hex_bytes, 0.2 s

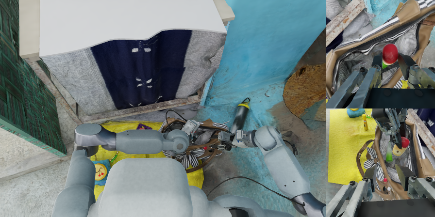R 246 1184 364, -63 76 17, 12 -11 99, 38. L 166 1227 432, 33 84 43, 80 0 -60, 27. Camera 1483, 1 91 42, 100 -1 0

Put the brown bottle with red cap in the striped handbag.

800800800800800800A2177D8059497FA8057F7E25
